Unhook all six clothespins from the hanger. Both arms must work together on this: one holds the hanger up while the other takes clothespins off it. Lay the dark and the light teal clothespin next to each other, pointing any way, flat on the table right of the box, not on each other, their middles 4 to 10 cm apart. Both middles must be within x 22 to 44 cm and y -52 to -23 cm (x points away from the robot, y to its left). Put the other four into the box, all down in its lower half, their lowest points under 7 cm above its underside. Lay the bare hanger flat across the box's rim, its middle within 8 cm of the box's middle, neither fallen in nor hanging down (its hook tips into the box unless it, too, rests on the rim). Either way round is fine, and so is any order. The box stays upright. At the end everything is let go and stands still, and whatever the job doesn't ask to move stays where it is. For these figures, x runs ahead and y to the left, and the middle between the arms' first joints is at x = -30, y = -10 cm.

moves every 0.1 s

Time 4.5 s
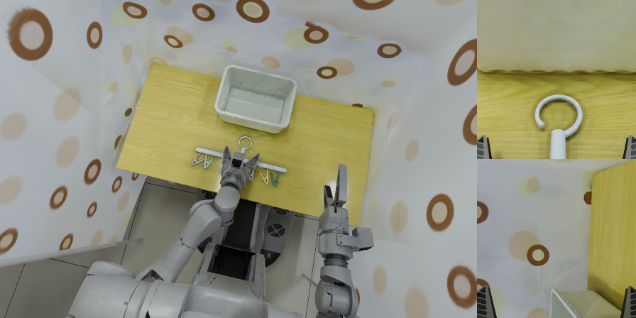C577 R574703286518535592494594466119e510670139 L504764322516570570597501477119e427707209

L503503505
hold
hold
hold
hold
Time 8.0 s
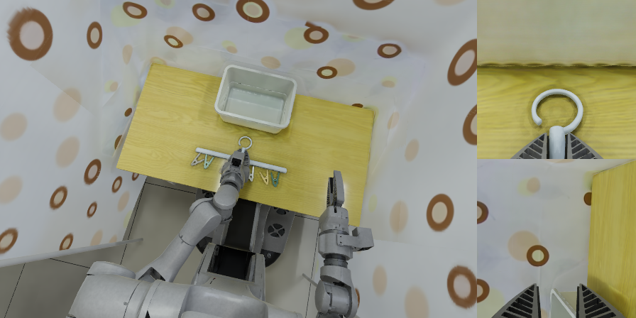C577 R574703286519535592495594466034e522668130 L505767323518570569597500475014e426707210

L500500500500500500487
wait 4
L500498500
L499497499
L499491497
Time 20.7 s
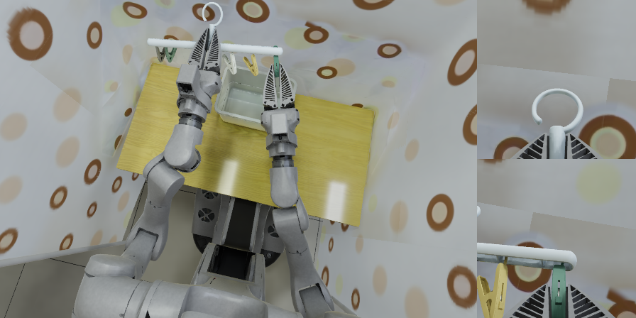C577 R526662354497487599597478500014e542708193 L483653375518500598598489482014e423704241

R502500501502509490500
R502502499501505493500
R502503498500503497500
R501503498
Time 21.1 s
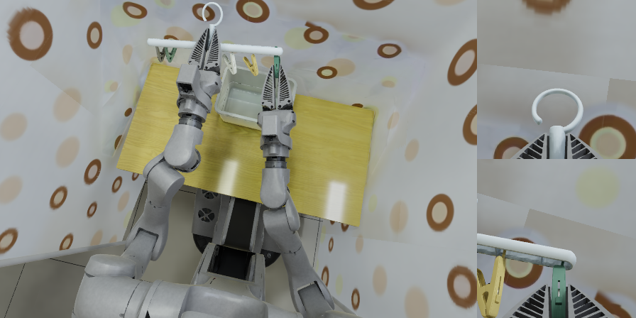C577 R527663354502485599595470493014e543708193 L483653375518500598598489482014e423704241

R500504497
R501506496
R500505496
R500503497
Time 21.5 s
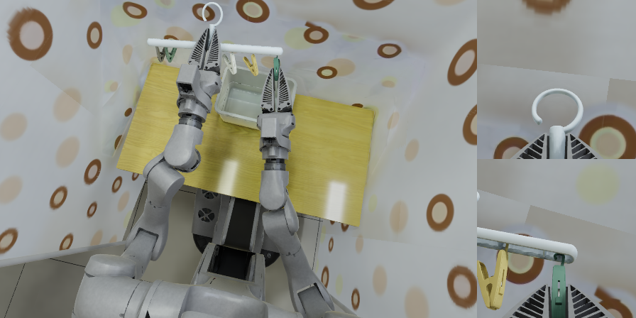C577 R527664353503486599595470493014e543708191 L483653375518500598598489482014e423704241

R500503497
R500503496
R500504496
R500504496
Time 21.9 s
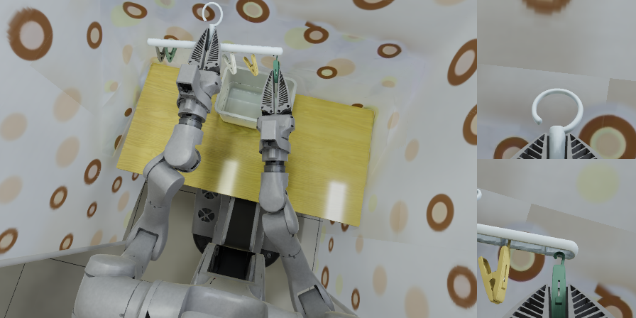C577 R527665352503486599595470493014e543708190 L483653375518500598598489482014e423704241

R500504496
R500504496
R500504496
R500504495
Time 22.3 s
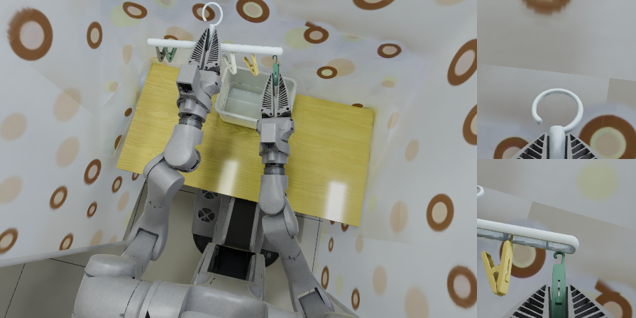C577 R527667350503486599595470493014e543708188 L483653375518500598598489482014e423704241

R500504495
R500504495
R500504496
R500504496
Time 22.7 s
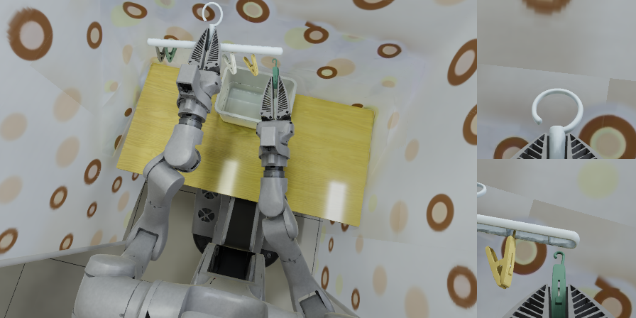C577 R527669349503485599595470493014e544708186 L483653375518500598598489482014e423704241

R500504496
R500505496
R500503497
R500502498
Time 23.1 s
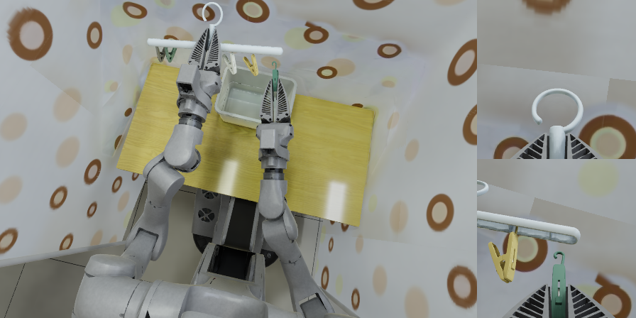C577 R526670348503486599595470493014e544708184 L483653375518500598598489482014e423704241

hold
hold
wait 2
R502502502500500498500e501500501
R507511509498500494500e502501504
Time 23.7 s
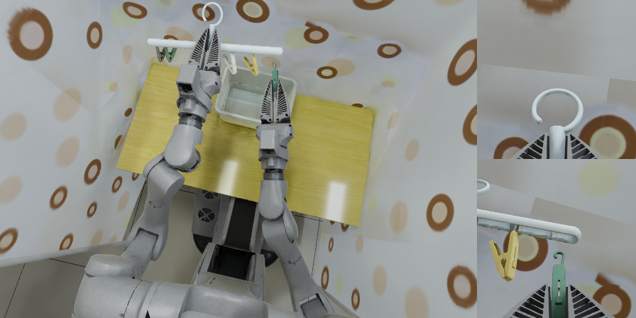C577 R527671348502486599594468493014e544708184 L483653375518500598598489482014e423704241

R515525517495500489500e502501508
R525539524492500485500e503502512
R536554528489501482500e504502515
R547566528486502480500e504502518
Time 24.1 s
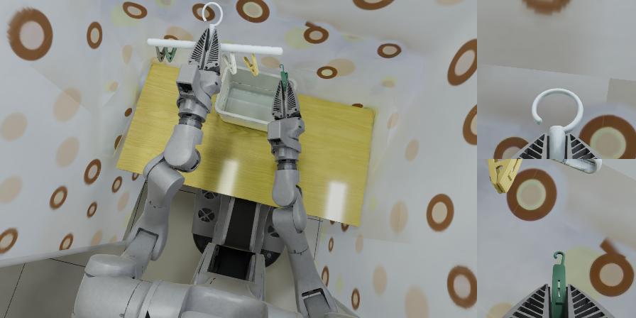C577 R539690357501499600584446498014e546708188 L483653375518500598598489482014e423704241

R558577524482502481500e505501519
R568585516479502482500e505501520
R576590505477503484500e506500519
R579590494475505487500e506500519
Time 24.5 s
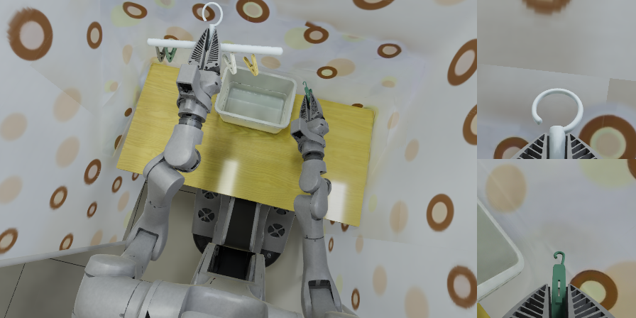C577 R568726361508529595568428516014e548708195 L483653375518500598598489482014e423704241

R577585483475505491500e506500518
R571576474477506494500e505499515
R558562472481505496500e504499512
R543546475485504498500e503499509
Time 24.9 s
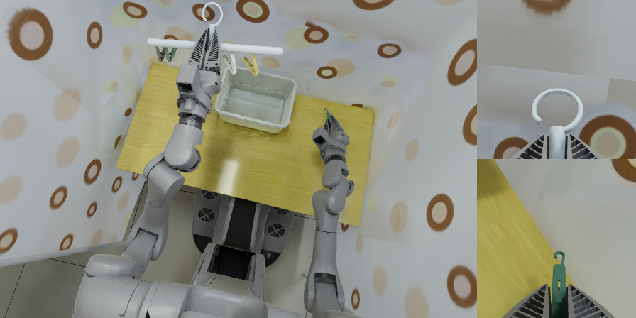C577 R595755351519555581563430533014e550708201 L483653375518500598598489482014e423704241

R525527484491503499500e502499506
R509509495497501500500e501500503
R504501499
R502499500
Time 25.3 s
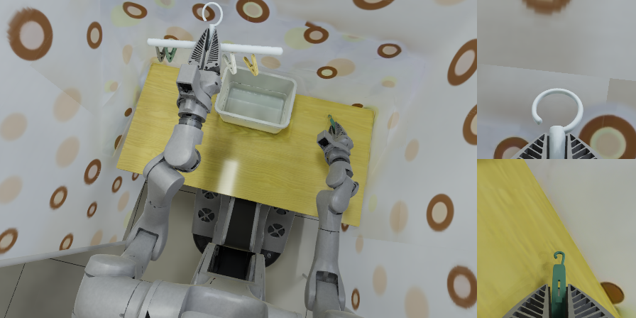C577 R599760348520559578563431536014e551708202 L483653375518500598598489482014e423704241

hold
R502499501
R502499501
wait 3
R500502500
R500503500
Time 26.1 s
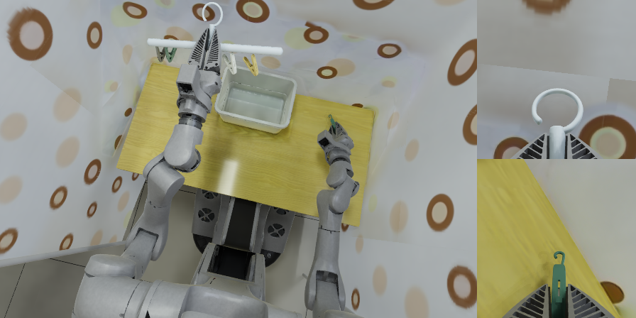C577 R599760348520560578563431536014e551708202 L483653375518500598598489482014e423704241

R500505500
R500506500
R500506500
R499505500
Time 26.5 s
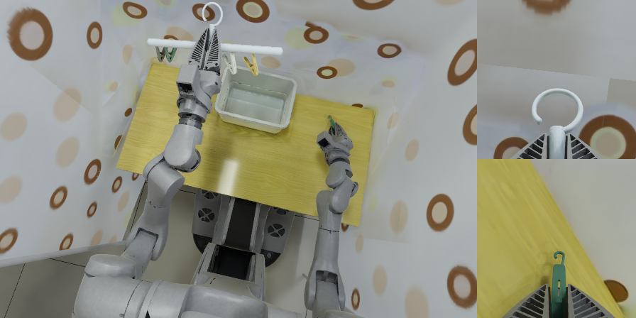C577 R600762348521559578562431536014e550708202 L483653375518500598598489482014e423704241

R499502500500500501520
R499501500500500501520
R499500501501500501512
hold
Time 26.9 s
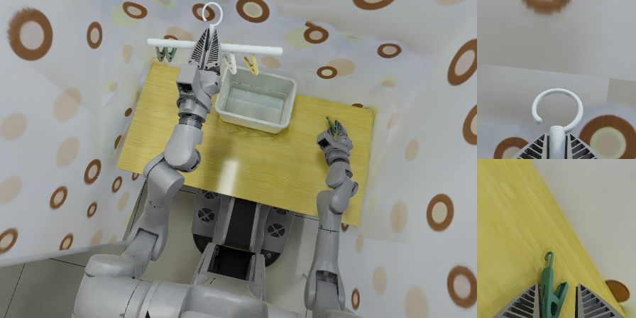C577 R600762348520559578563431536032e550708202 L483653375518500598598489482014e423704241

hold
hold
hold
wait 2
R499494498
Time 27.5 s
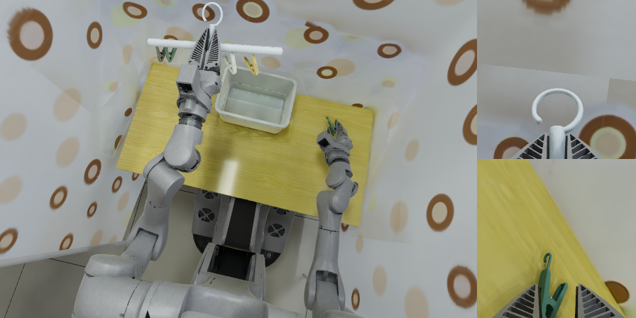C577 R599762348520559578563431536032e550708202 L483653375518500598598489482014e423704241

R499488496
R500474491501500500500
R501464487503499500500
R501457483507498502500
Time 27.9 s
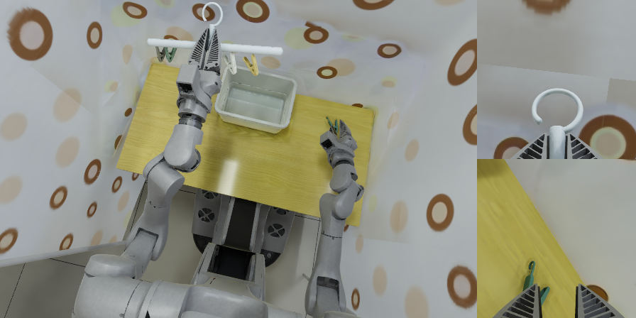C577 R599752346519557580564431534032e551708198 L483653375518500598598489482014e423704241

R498456481510496505500
R495459481512494505500
R495463481512494505500
R496474485508496503500
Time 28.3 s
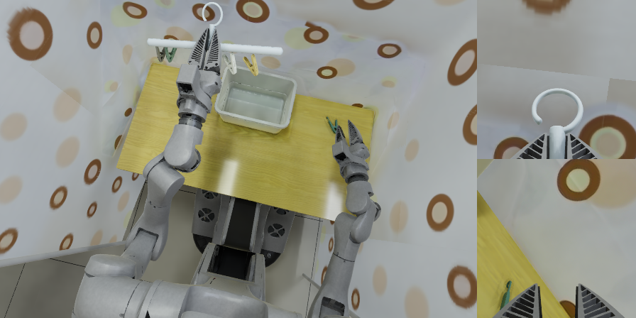C577 R598733338509543590567431526032e552708186 L483653375518500598598489482014e423704241

R496484490505497502500
R497492495503498501500
R499498498
hold
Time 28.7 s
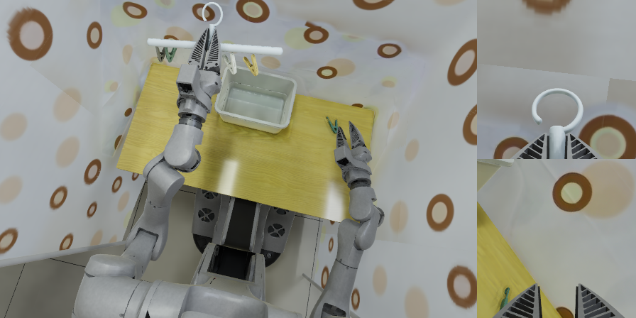C577 R598730337506540592568431525032e552707183 L483653375518500598598489482014e423704241

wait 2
R496500502500500501500e499500501
R485501505501498504500e499500502
R468501510502495509500e498501504
R452500515503492513500e498501507
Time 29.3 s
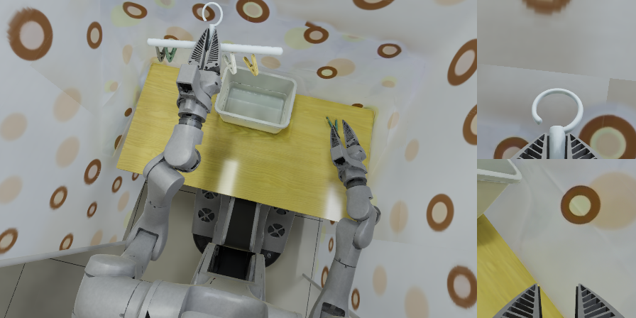C577 R589731339499538592573437527032e551708184 L483653375518500598598489482014e423704241

R439497518504490517500e497501510
R430492519505488520500e497501511
R424485518505487522500e496501513
R420478515506486524500e496501513
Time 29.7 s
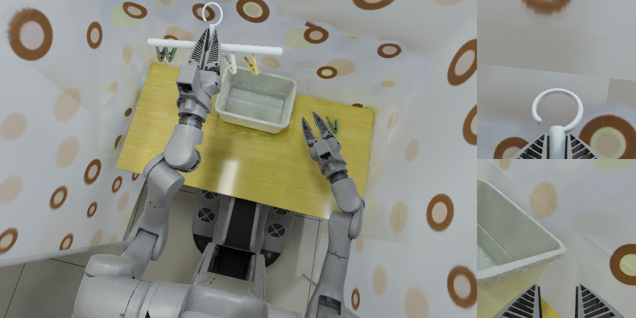C577 R560727346472527592583459537032e550708188 L483653375518500598598489482014e423704241

R420470513507486526500e495501514
R424463509507487527500e495501514
R431456506507487528500e495501514
R440452504506488528500e496500515
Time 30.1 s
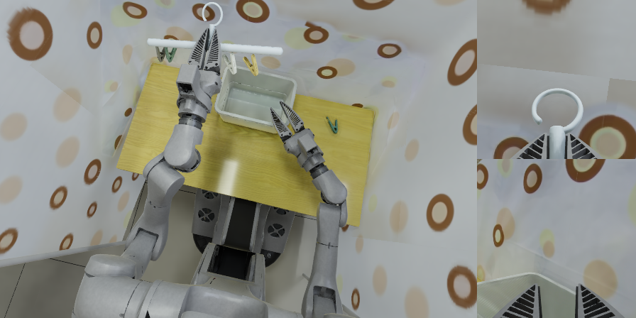C577 R532713348451505587586486549032e548708192 L483653375518500598598489482014e423704241

R449450502506489528500e496500515
R459450501506490527500e495500515
R470453500505491526500e496500514
R478455500504493524500e496499513
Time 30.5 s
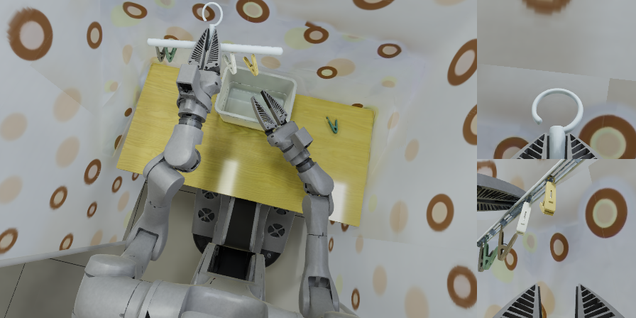C577 R514691348444473578576520562032e546708197 L483653375518500598598489482014e423704241

R486461501503494522500e496499511
R492467502503495520500e497499511
R496474502502496517500e498499510
R498480502501497513500e498499507
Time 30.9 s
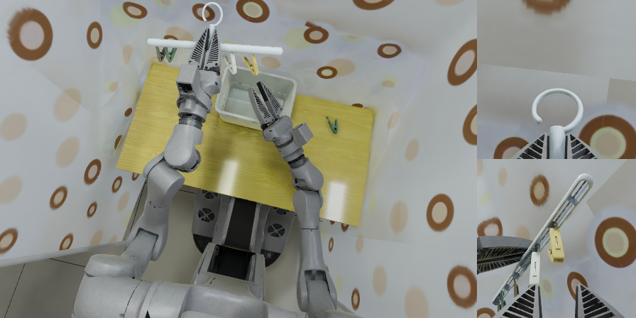C577 R512680349449457574566536566032e545708201 L483653375518500598598489482014e423704241

R498485502501498509500e498499506
R498490501501498505500e499500504
R497495500e500500503
R497498500
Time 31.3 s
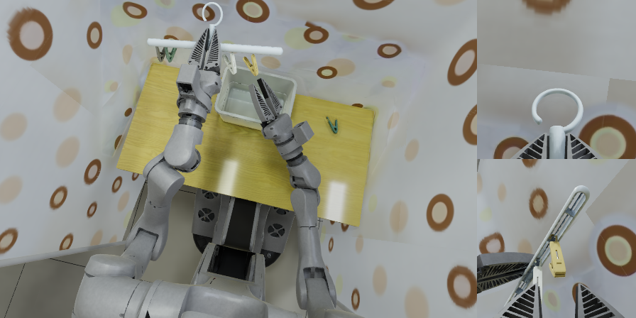C577 R513676350451453573561542567032e544708202 L483653375518500598598489482014e423704241

R497499500
R497498499
R496498499
R497498499
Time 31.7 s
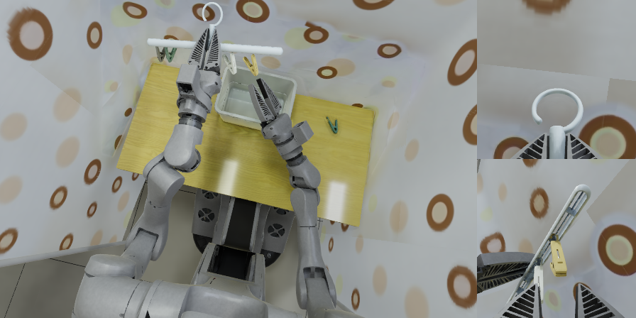C577 R512676349451452573561542568032e544708202 L483653375518500598598489482014e423704241

hold
hold
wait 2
R500498502500498499500
R501496503500497498500
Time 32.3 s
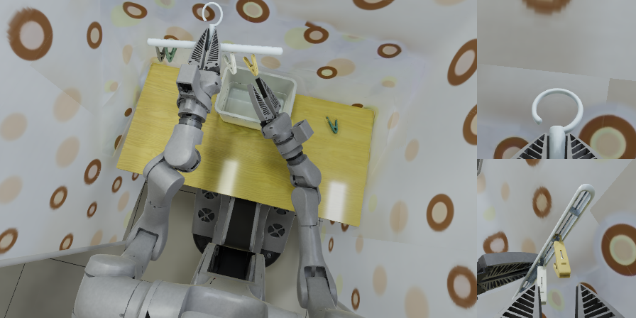C577 R512675350449453572559541569032e546708204 L483653375518500598598489482014e423704241

R503493505499494496500
R506490507499492495500
R506487508500492494500
R505488509500492494500
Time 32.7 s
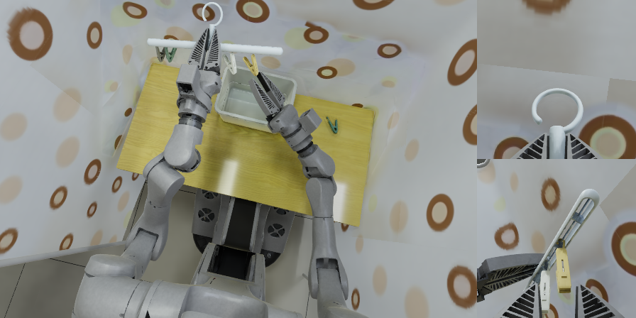C577 R512671352438457566554538575032e554707210 L483653375518500598598489482014e423704241

R503490510500494495500
R501491510500497497500
R498493508
R497495506
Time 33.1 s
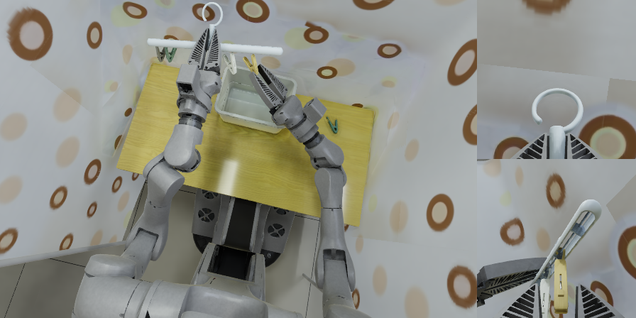C577 R512668354434459563552536578032e558705216 L483653375518500598598489482014e423704241

R497498505
R498499505
R498500504
R498500504
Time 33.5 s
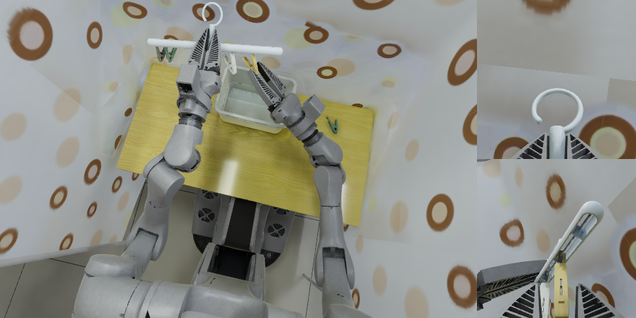C577 R511667356434459563551536578032e557705217 L483653375518500598598489482014e423704241

R497500505
R498500504
R499501503500500499495
R500502502500500499495
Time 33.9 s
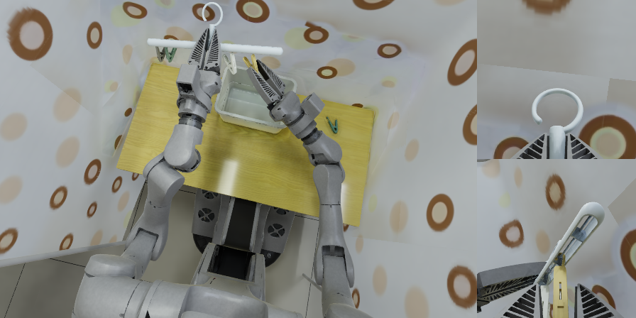C577 R510666357434459563551536578031e557705218 L483653375518500598598489482014e423704241

R500502501500501500495
R499503501500501500495
R500503501499501499495
R500503501499500499495
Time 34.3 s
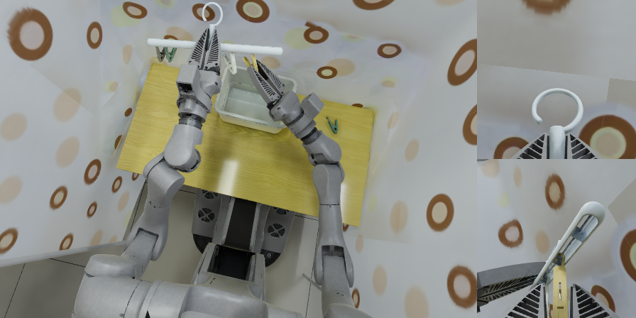C577 R510666357434459563552536578022e557705218 L483653375518500598598489482014e423704241

R500502500500500500495
R501501500500500500495
R500499500500500500495
R500499500500500500495
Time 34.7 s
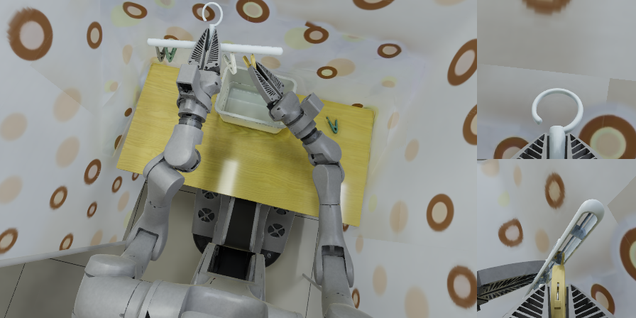C577 R510666357434459563552536578014e557705218 L483653375518500598598489482014e423704241

R500500500500500500495
R500500500500500500495
R500500500500500500495
R500500500500500500495
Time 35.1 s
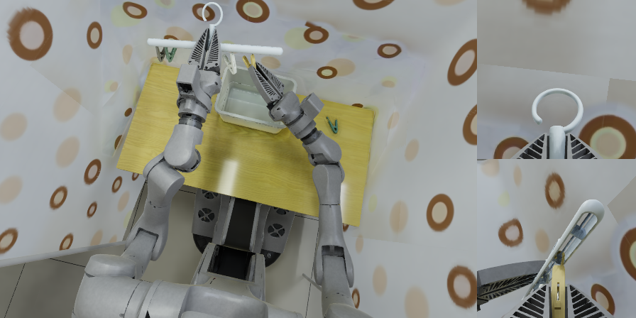C577 R510666357434459563552536578013e557705218 L483653375518500598598489482014e423704241

R500500500500500500507
hold
hold
hold
R501500500500503498500
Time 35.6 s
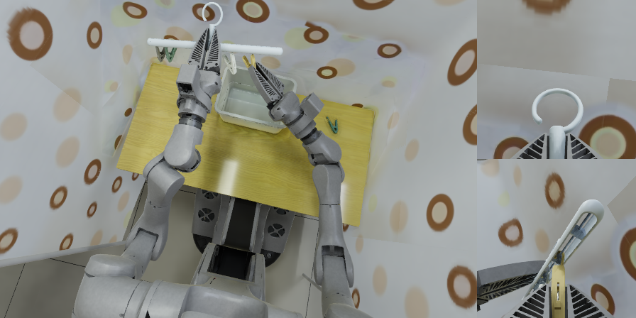C577 R510666357434459563552536577013e557705217 L483653375518500598598489482014e423704241

R501500500499506496500
R502500499499510494500
R502501498499512492500
R502501498499513491500
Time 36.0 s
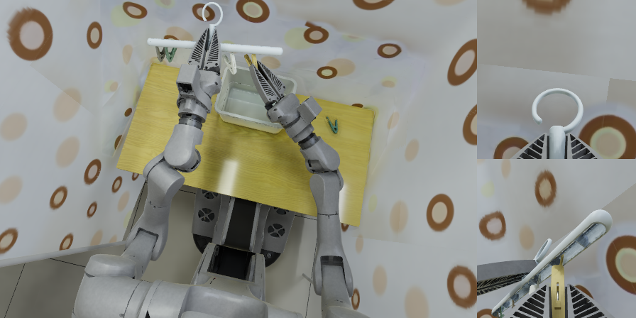C577 R511666357440465572564532570013e556706211 L483653375518500598598489482014e423704241

R501502497499513491500
R500502497498513492500
R500501497498513492500
R501500497497512492500
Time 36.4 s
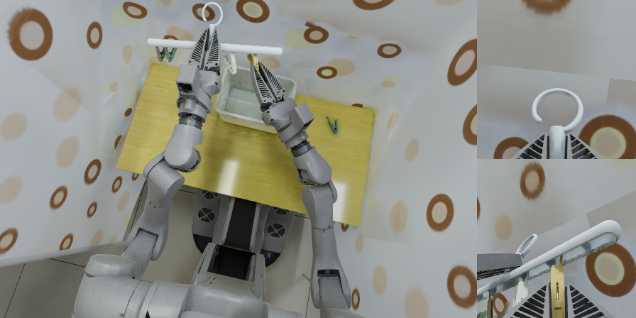C577 R512665357453475584582522553013e554708202 L483653375518500598598489482014e423704241

R501498497495511493500
R500497498494508495500
R499497498493506497500
R500496499493505497500
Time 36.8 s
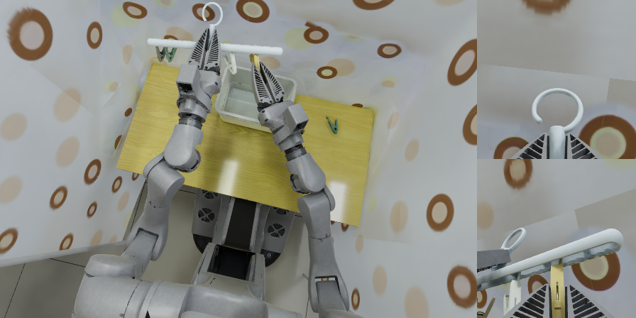C577 R513665357462486591589521541013e553708200 L483653375518500598598489482014e423704241

R499496499496503498500
R499496500498505496500
R499497500498508492500
R500496500500510490500
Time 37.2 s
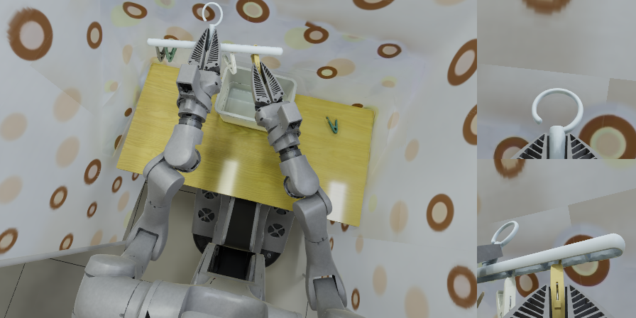C577 R513664357470493595594514531013e551708201 L483653375518500598598489482014e423704241

R500497500502510489500
R500497500502510488500
R501498501502510488500
R501498501502510488500
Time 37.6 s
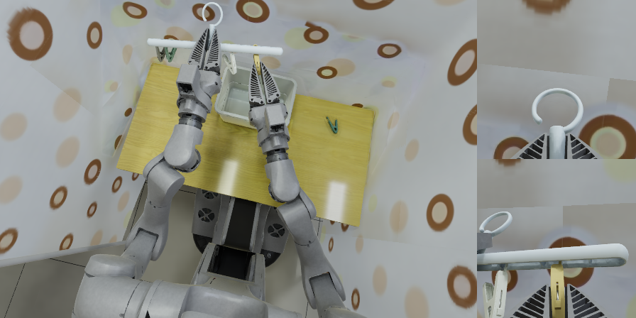C577 R514664357484494598599497516013e550708202 L483653375518500598598489482014e423704241

R501498501502510488500
R500497501502510488500
R500498501502510488500
R501498501502510489500
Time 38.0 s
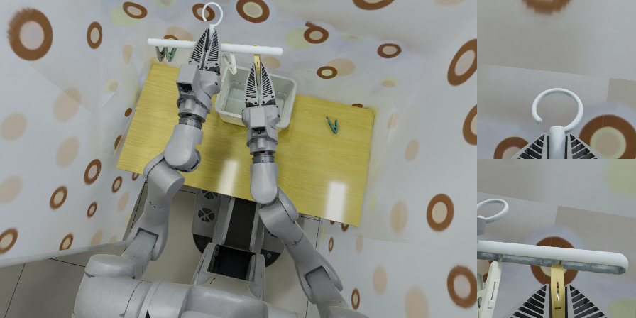C577 R514664356498494600598479501013e549708205 L483653375518500598598489482014e423704241

R501499501502509490500
R500500500501505494500
R499502498
R499503497501501499500
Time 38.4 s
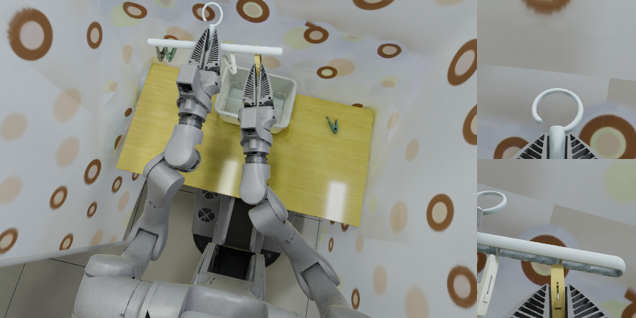C577 R514665356504492600596472494013e548708206 L483653375518500598598489482014e423704241

R499504496
R499505496
R499504496
R498503496
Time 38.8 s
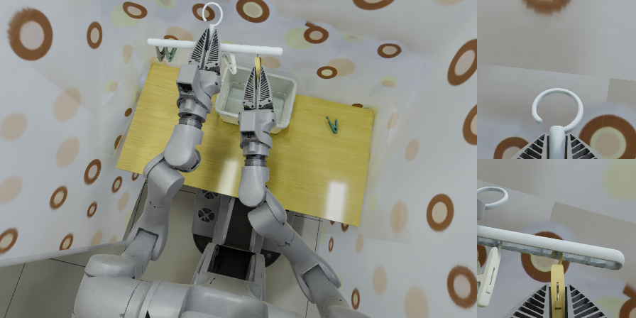C577 R514666355504492600596471494013e549708204 L483653375518500598598489482014e423704241

R498503496
R498504496
R498504495
R498504495
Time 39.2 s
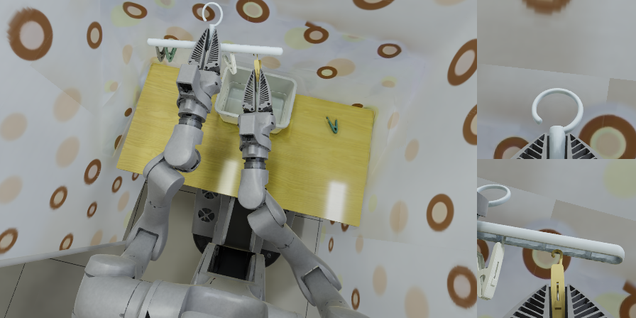C577 R514668353504492600596471494013e549708202 L483653375518500598598489482014e423704241

R499502497
R499502497
R499503496
R498504495
